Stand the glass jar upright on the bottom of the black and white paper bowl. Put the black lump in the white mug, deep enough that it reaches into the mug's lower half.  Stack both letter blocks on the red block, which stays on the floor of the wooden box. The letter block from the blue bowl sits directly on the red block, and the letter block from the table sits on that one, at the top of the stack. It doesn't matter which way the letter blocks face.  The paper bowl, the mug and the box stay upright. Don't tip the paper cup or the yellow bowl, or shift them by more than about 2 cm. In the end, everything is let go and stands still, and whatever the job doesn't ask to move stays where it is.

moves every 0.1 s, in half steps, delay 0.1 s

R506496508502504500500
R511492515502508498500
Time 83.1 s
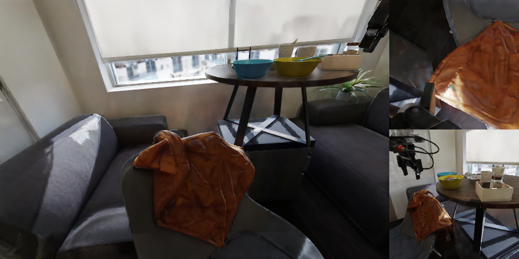C528 R613512366478598498424482438085e656434250

R530478539506518498500
R547466562510528496500
R572454593514540495500
R589448614516550491500
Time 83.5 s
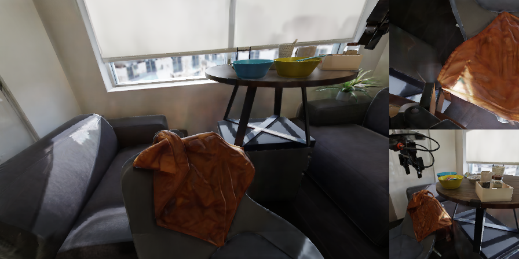C528 R617509372478598505417484446085e654434251

R602448631516556491500
R608452639517560489500
R609460645517560489500
R611466649517562489500
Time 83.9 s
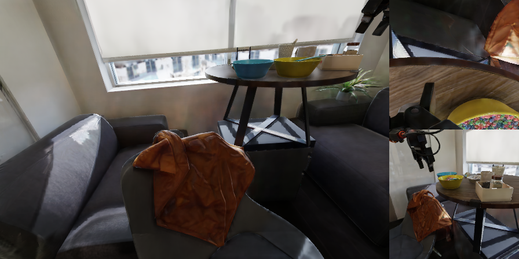C528 R632501390485597520405491471085e650431257

R611472651517562489500
R613476651517562489500
R615482651517562489500
R615486651517562489500
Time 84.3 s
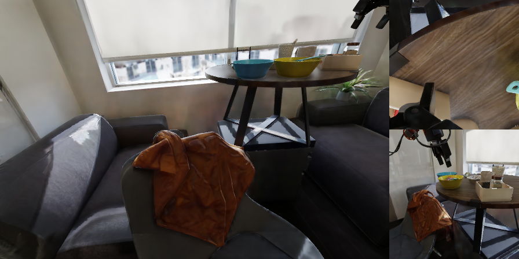C528 R648498410497595532400496501085e644428269

R608492643517556489500
R600496633515552489500
R583498614512544491500
R572496597510538492500
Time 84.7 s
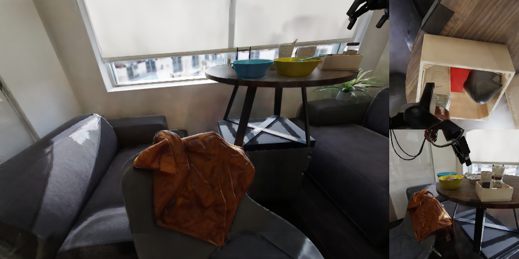C528 R662498428510592539404498528085e640428283

R555494573508528494500
R544492554506520494500
R528490535504512494500
R521488521502508496500
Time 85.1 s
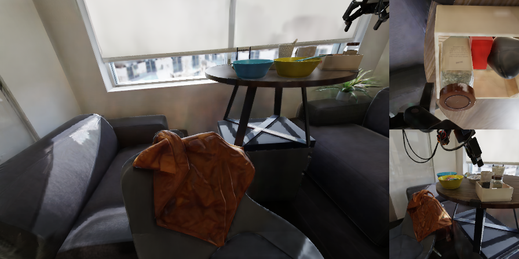C528 R668498436515591540408499538085e638429292

R515488513502504496500
R514488509
R512490507
R512492507
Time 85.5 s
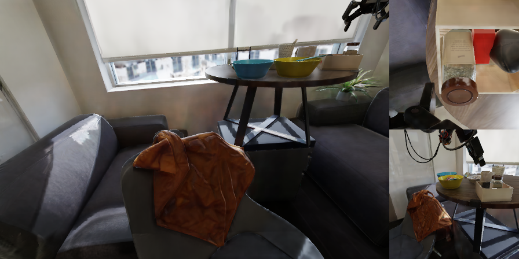C528 R668498437516590540408499539085e638429293

R510494506
R506496504
R504498504
R500500502
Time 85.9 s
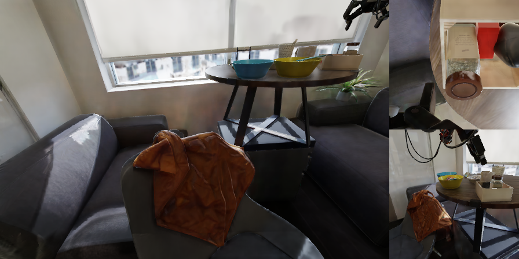C528 R669497438517590540408500540085e638429294

hold
hold
hold
hold
R502502502500500500481
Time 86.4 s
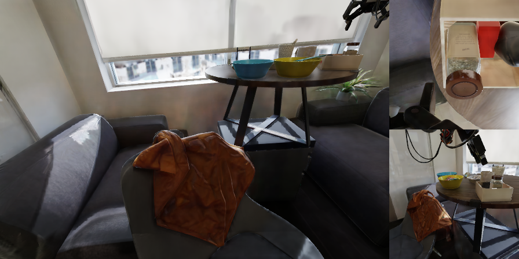C528 R669497438518590540408500540085e638429294

R506506506500500500481
R517516519500500500484
R527524529500500500494
R538538546
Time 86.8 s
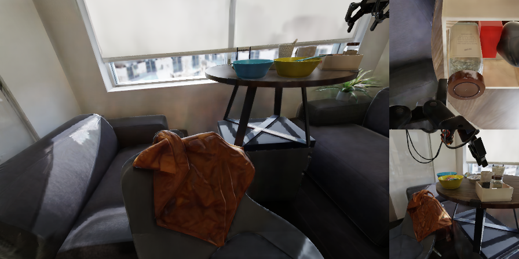C528 R671498439519590540409501541066e637430297

R543550558
R539562562
R535568562
R524562551502494502500
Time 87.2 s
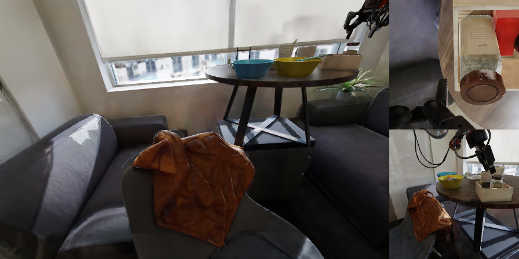C528 R677507446519590539409501542066e637433304

R516554543502494502500
R509536530502494502500
R505520522502494502500
R501506516502494502500
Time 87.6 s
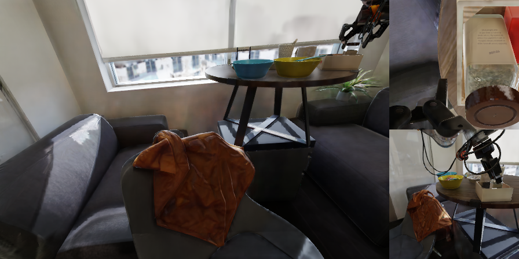C528 R680515450519590539409501542066e636436311

R500498510504494502500
R498496508504496502500
R498496506
R498498504
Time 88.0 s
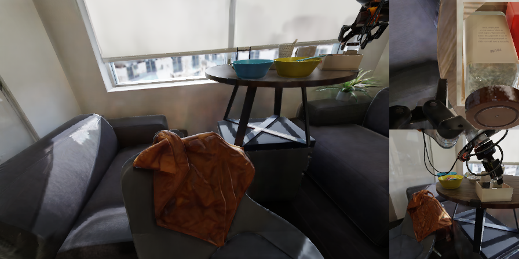C528 R680515451519590539409501541066e636436312

R498498504
hold
hold
hold
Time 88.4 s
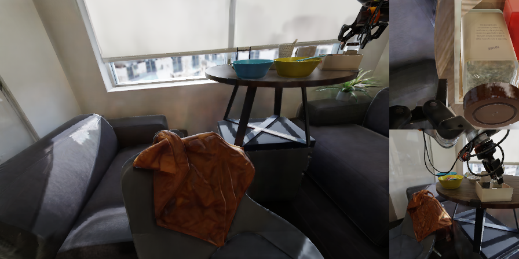C528 R680515452517590540408500540066e636436312

hold
hold
hold
R498502498500500500460
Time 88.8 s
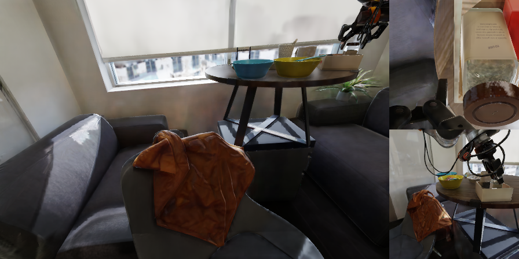C528 R680515452517590541408500540066e636436312

R498502498500500500460
R498502498500500500460
R498502498500500500460
R498502498500500500460
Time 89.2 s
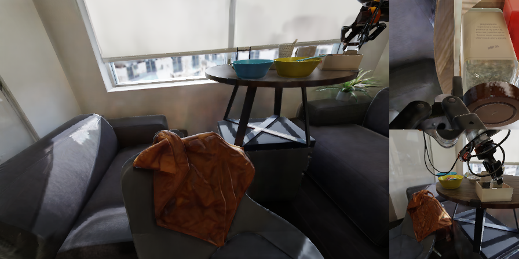C528 R680515452517590541408500540043e636436313

R498502498500500500460
R498502498500500500460
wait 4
R498492498
R498482498
R498456498
R498428498
R498386498498498500490
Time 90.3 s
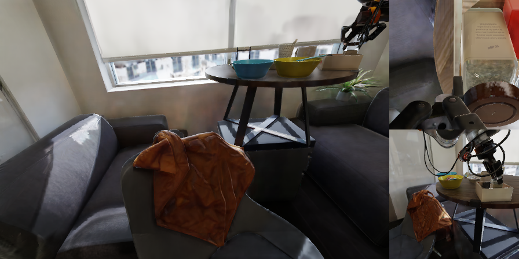C528 R680513452517590541408499540043e636436312

R496354496498496500490
R480346501498490500490
R464352506498486498490
R429378517498482498490
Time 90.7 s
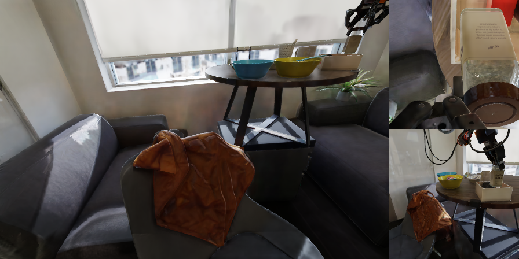C528 R677495453515589542407499536043e636435309

R401400527498480498490
R366428540496476500490
R344448549496474500490
R335470556496474498490
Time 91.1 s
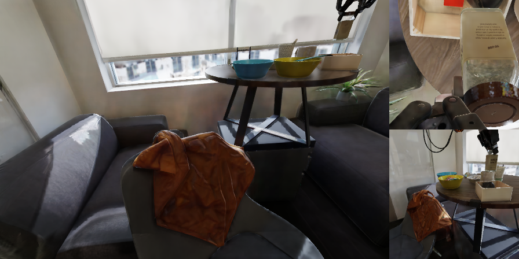C528 R659483457510590543403499525043e633435310

R333486562498474498490
R337508565498474498490
R341520565498474498490
R351536561498482498490
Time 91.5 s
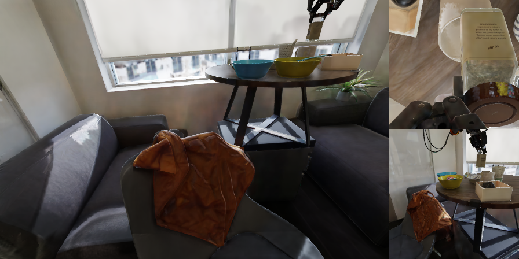C528 R631485464504590544401499510043e628438315

R357546561500490498490
R377550556
R395550555
R426538547502506500490
